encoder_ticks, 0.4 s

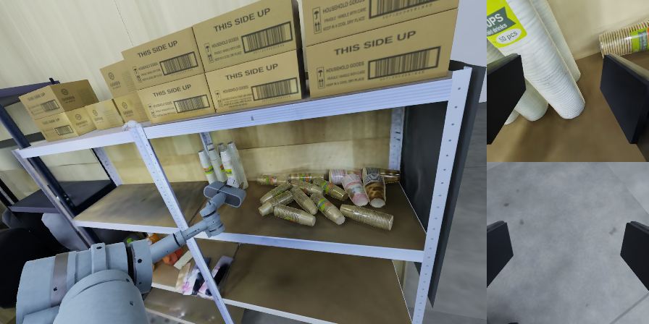R joints 114 -76 -88 -78 16 51 -6, 564 -420 -286, 57 -2 -82, 0 -100 3, 88. L joints -80 -46 77 -122 22 56 -49, 539 812 120, 74 62 -28, 50 -77 -38, 59. Base. Head 54 32. Camera 145 33 613, 47 78 -41, 77 -59 -24
3348,1182,1051,1162,2226,2627,1974,88,1141,1521,2920,660,2299,2689,1487,59,0,0,2048,2667,2412

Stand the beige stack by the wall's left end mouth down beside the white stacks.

3348,1182,1051,1162,2226,2627,1974,87,1070,1777,3054,705,2039,2744,1672,59,0,0,2048,2666,2413
